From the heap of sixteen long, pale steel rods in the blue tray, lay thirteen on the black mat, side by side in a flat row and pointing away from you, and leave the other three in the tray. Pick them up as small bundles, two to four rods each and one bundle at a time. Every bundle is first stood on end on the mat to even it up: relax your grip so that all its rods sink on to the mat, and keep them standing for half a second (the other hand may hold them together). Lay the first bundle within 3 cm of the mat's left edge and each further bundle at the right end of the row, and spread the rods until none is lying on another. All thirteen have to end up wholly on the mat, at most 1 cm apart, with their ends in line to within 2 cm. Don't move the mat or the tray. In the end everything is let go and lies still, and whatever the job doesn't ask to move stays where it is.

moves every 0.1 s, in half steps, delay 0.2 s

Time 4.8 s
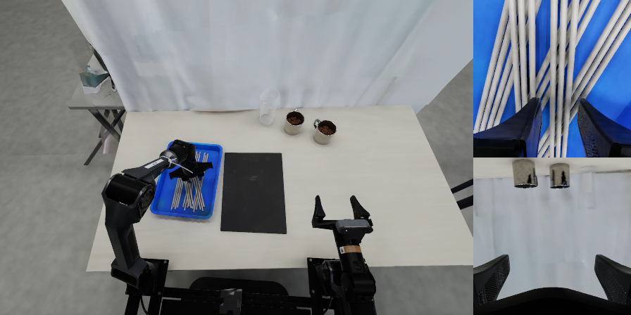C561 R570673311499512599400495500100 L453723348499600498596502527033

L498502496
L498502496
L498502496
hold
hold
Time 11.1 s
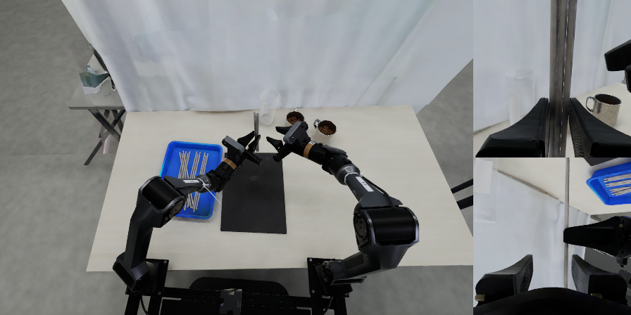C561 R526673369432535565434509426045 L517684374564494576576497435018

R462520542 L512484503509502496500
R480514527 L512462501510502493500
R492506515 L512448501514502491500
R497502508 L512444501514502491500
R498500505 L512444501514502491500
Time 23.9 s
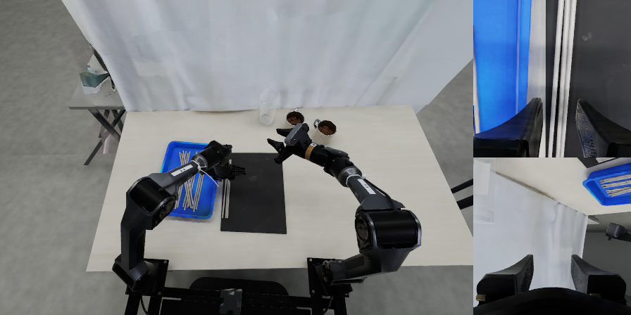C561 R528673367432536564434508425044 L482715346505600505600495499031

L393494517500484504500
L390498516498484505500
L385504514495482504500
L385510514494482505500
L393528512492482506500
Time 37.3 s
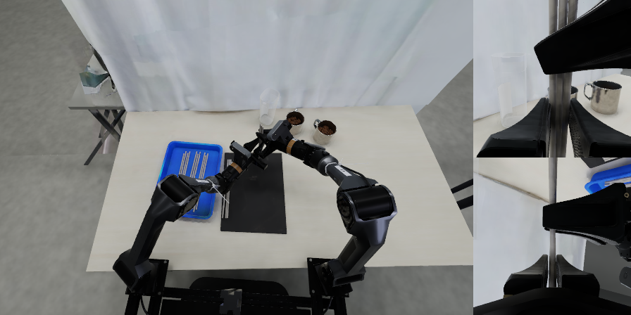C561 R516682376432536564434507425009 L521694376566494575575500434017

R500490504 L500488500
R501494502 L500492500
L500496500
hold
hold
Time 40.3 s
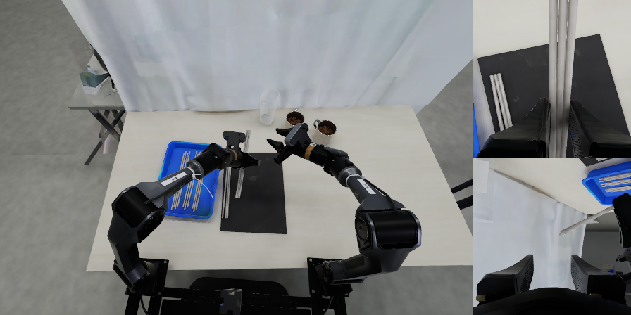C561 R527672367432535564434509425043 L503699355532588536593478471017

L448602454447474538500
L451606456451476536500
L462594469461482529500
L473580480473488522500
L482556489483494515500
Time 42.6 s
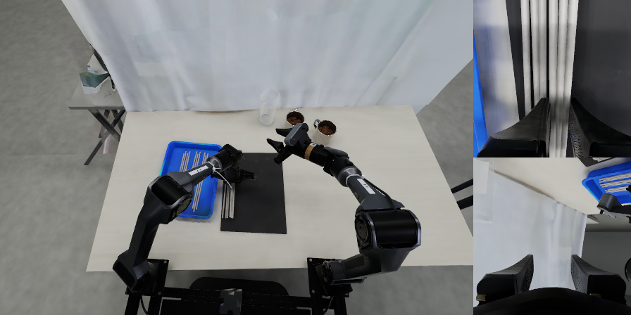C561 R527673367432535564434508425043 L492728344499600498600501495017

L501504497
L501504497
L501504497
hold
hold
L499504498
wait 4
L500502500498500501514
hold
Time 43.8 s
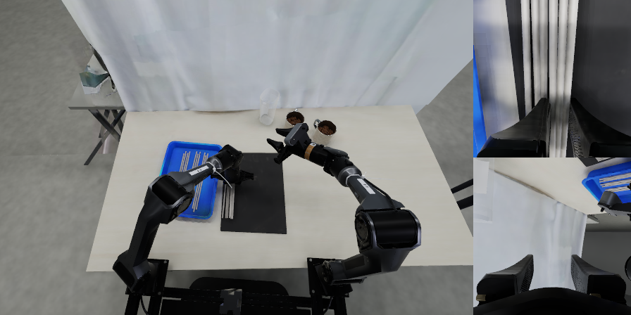C561 R527673367432535564434509425043 L491728344498600497600501495017

L500500500498500501496
L499500503501500502490
L501482502505500497495
L501464502508500494500
L489438505514502491520
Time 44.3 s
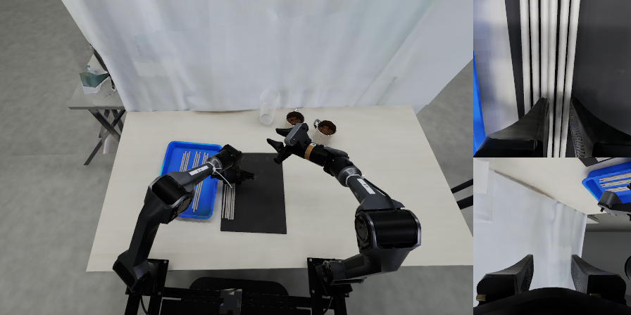C561 R527673367432535564434509425043 L491728344499600497600501496019

L481416507519502489520
L452426511518506492510
L425442515514508496500
L401466519509510500500
L391478517506510504500
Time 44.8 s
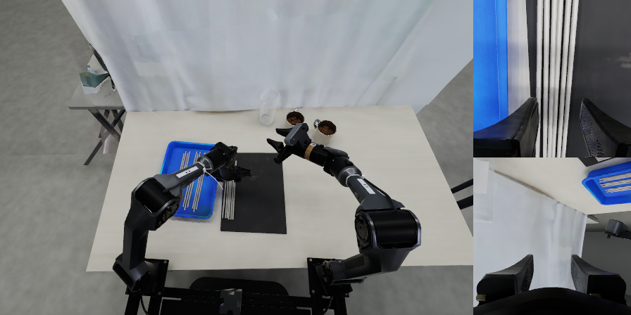C561 R527673367432535564434509425043 L486716344505600504600495495038

L389486518503510505500
L389488516501510506500
L384492516501510506500
L381496515499508507500
L381504515498508505500
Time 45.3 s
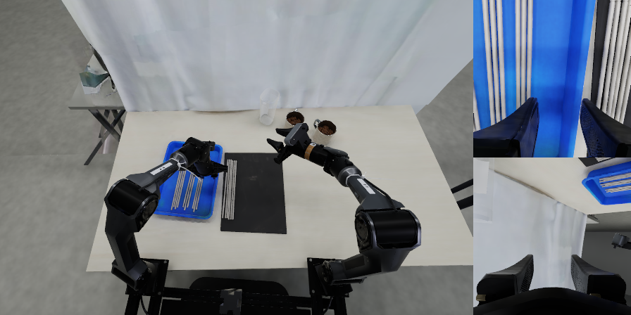C561 R527673367432535564434509425043 L464713347503600504600497491038

L383508514496506506500
L395526511495504504500
L407544508495502504500
L438554504495502504500
L465560501495502503500
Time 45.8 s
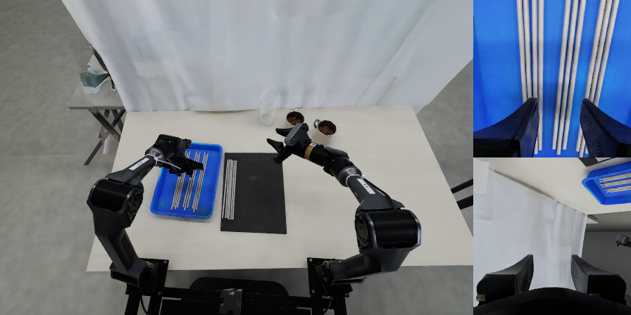C561 R527673367432535564434509425043 L444716350501600501600499491038

L482546499
L490534498
L493520499
L493512499
L495506498
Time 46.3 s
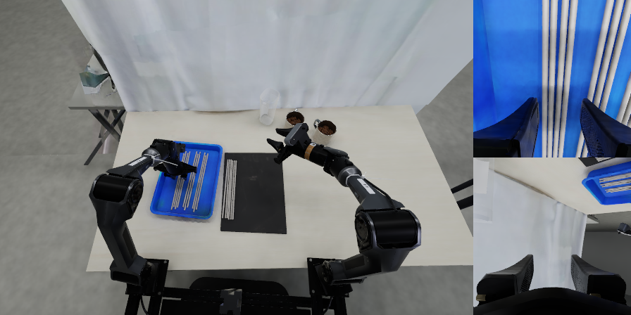C561 R527673367432535564434509425044 L438724351500600498600500491038

L494506496
L494506496
L494504496
L497504497
hold
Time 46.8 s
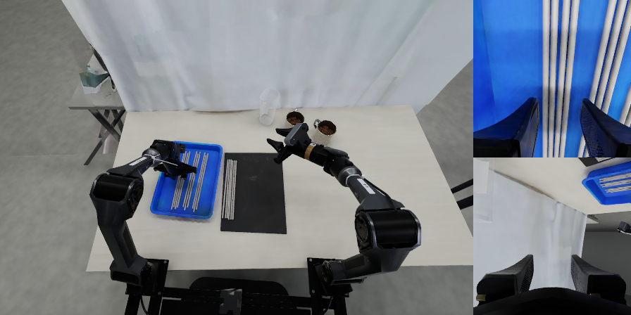C561 R527673367432535564434509425044 L437725351500600498600500491038

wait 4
L498506501
L498512501500502500500
L498512501
L498512501
L498514501
L498512501
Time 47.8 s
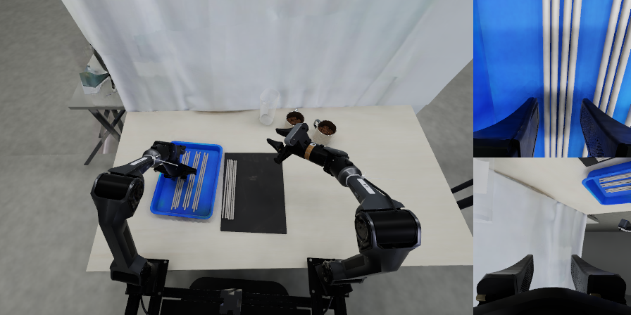C561 R527673367432535564434509425044 L437727351500600498599500489038

L498512501
L500514500
L501512502
L500514500
L500514500
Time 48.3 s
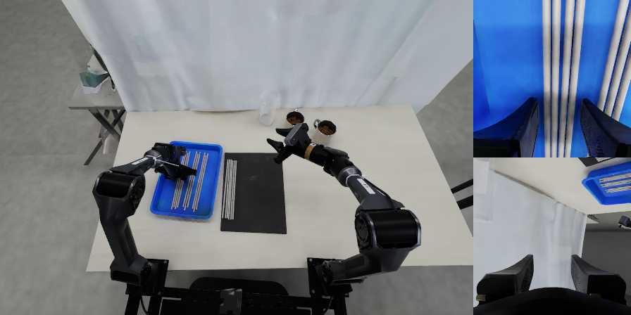C561 R527673367432535564434509425044 L437730351500600498599500489038

L500500500
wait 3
L500502500500500500494
L500504500500500500494
L502504499500500500488
L502502499500500500488
L502502499500500500488
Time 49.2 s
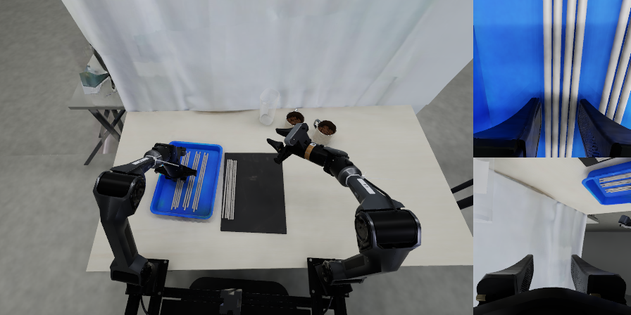C561 R527673367432535564434509425044 L437730351500600498599500489030

L501502497500500500488
L501502497500500500494
L498478492496500500494
L497454484490500502494
L503412501506500499504
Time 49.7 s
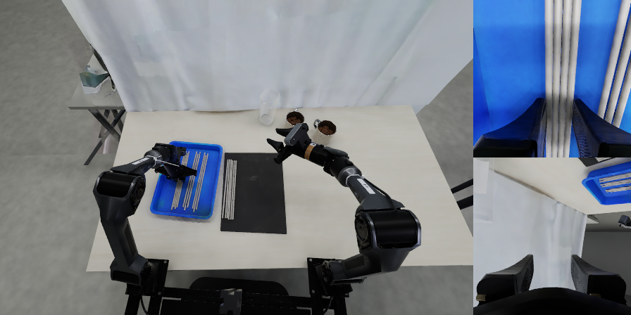C561 R527673367432535564434509425044 L437730351500600498599500489024

R500498500 L510372526524502495500
L518342549549504491500
R501498502 L523332553563506488500
L536338549569510488500
L550348545573512486500
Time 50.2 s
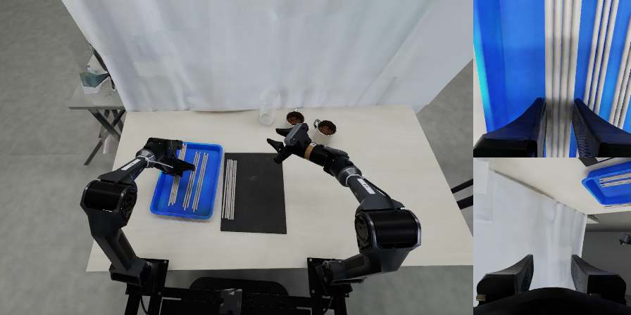C561 R527672367432535564434508425044 L437714353502600509599499489024

L566364542574518483500
L577372543573520482500
R501498502 L590380542575522481500
L599384542574524479500
L604388538572524475500
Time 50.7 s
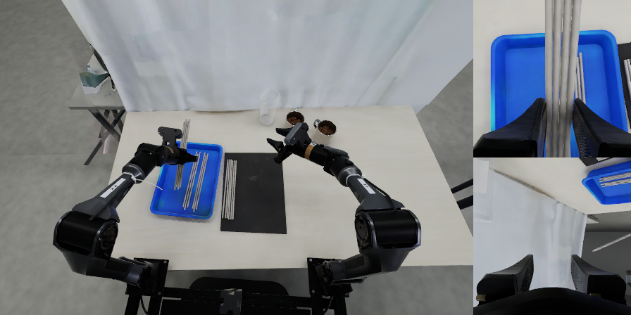C561 R527672367432535564434509425044 L449689360515583553597497476024

L604392534571524476500
R501500502 L563414537562516482500
L533432529542508487500
L512446521527502492500
L507456515517500494500
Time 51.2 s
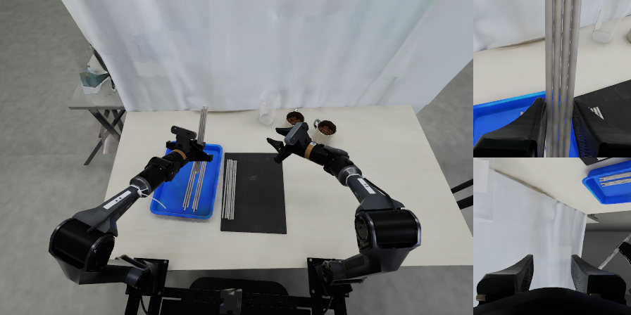C561 R527672367431535564434509425044 L465679366532557576593499462024

L505460511514500496500
L505460511514500496500
L505460511513500494500
L504464509510498493500
L503468507508498494500
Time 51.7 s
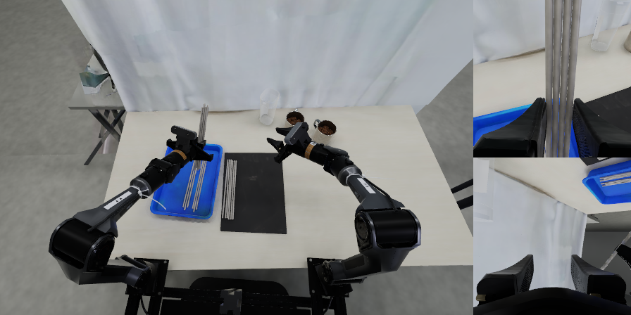C561 R527672367432535564434508425044 L465678366533555577592500461024

L503474505507500497500
L503480505
L502490504
hold
hold
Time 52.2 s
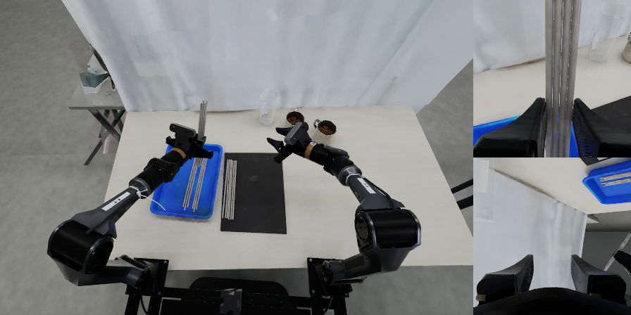C561 R527672367432535564434508425044 L465674368533551579592500461024

hold
L521486508511504495500
L541470516524508489500
R501500502 L574462521534514484500
L598468521540520481500
R499498503502502499500 L619480515541524479500
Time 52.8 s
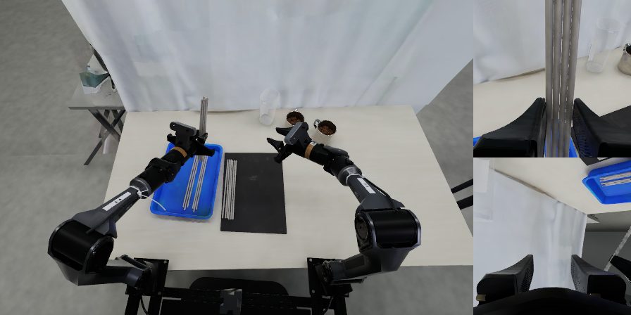C561 R527672367432535564434509425044 L470669370538540584591500459024

L631484512544524475500
L636488508545524473500
L634492504546524472500
R498496501 L627508503542522472500
L623524503538520472500
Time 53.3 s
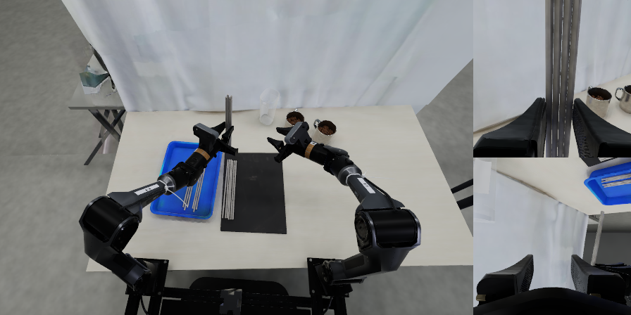C561 R528672368432535564434509426044 L496666373556506583583500444024

R484498514 L616558503526518479500
R468498526 L613586505516518488500
R450506543 L577596504504512498500
R440514552 L543596502494506505500
R449520546 L519576498489504510500
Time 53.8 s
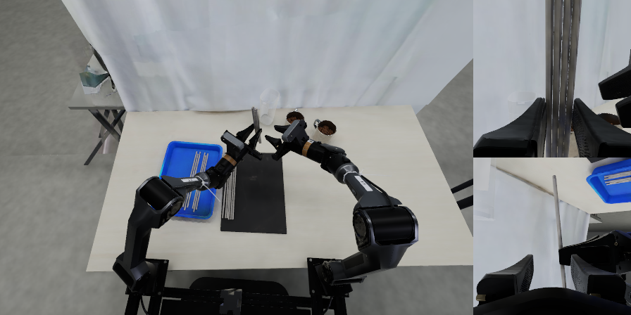C561 R524672371432535565434510426044 L518677376564484575576500435024

R459520535 L512558497489502510500
R476512520 L509536496494502505500
R487506510 L509526496495502504500
R495500504 L507520497495502504500
L506516495495502504500
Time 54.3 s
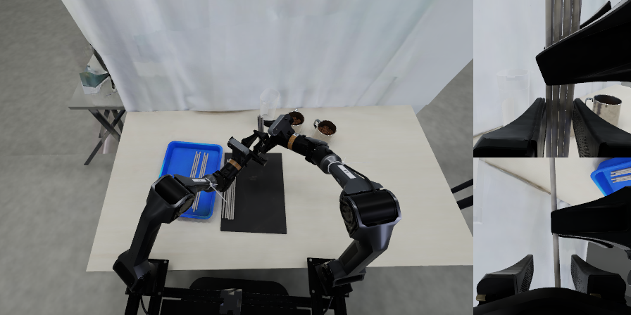C561 R516675378433535565433509426044 L520686376565489575576500435024

L506516495
L506516495
L506514495
L505512496
L503508497
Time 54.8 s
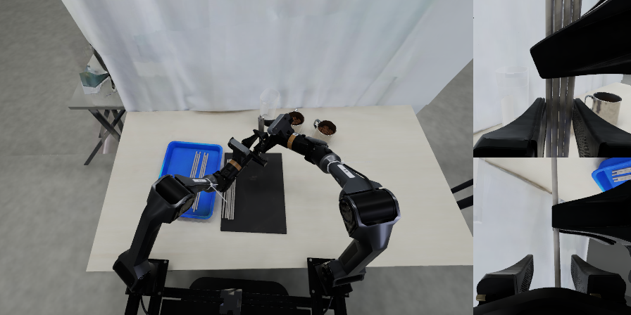C561 R516675378433535565433509426044 L520687376565490575575500434024

L499506498
L500504500
hold
R499518498500500500494 L500518500498500501500
R499536498500500500494 L500532500495500504500
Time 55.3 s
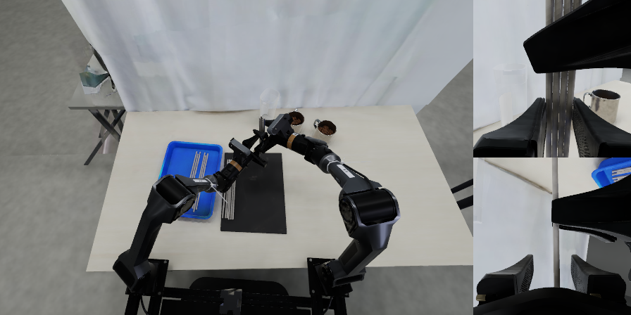C561 R516675378433535565433509426044 L521688375566491575575500434024

R499546498498500501488 L500536500495500504500
R500552496498500501488 L500530500
R497534493499498503488 L499518498
R497516493501498502488 L500506500
R497504493499498503488 L500496500
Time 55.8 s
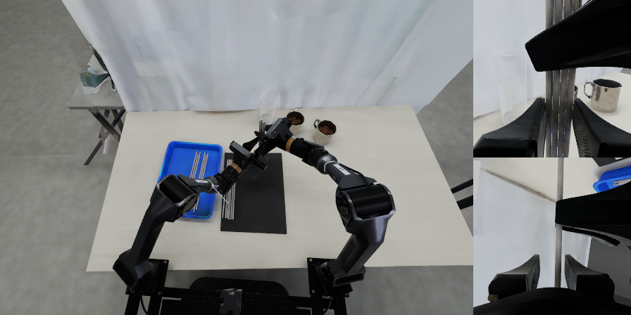C561 R516683379434536566433510427025 L521695375566496575575500434024

R497500493499498503490 L500492500
R499502494499498503495 L500490500
R500502496 L500490500
R500502496 L500492500
L500492500
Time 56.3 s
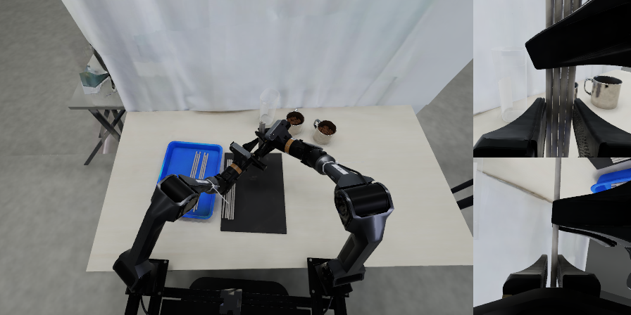C561 R515683378433536565433510426010 L521696375566496575575500434024

L500494500
L500496500
hold
hold
hold
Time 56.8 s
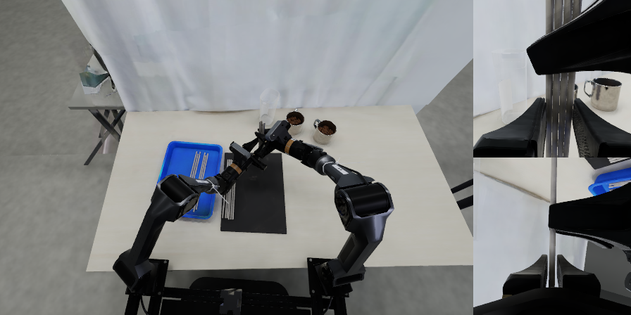C561 R515683378432536565434509426010 L521695375566495575575500434024

hold
L500500500498500501514
L500502500498500501506
L501506502
L503516505
L502522504495500504500
L502526504495500504500
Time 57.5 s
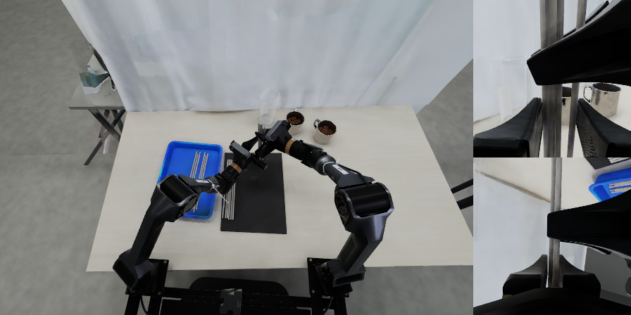C561 R515683378432535565434509426010 L521692375566492575575500434030

L498530501494500505500
L498532501494500505500
L497534499492500506500
L496534500492500506500
L496530500494500505494
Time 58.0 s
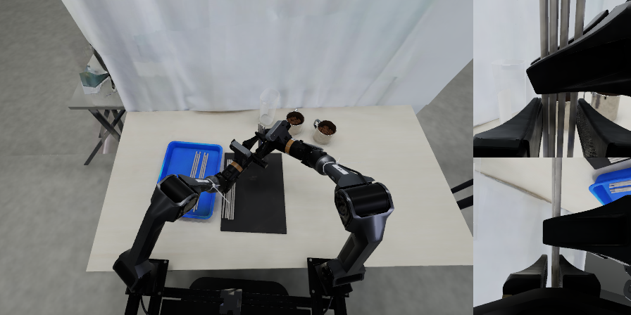C561 R515683378432535565434509426010 L521691376566491575575500434030

L497524497494500505494
L496518500495500504488
L496512500495500504488
R499488498 L497498499497500503488
R496474495 L499486498499500503494
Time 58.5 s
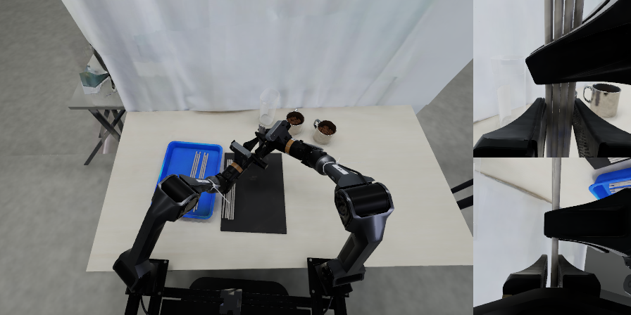C561 R515683378432535564434509426010 L521693376566492575575499434023

R496470495 L498484496501500502494
R497468499 L497480497500500500494
R498476501 L497480499502500499504
R499482503 L497480499
R499484503 L500480500
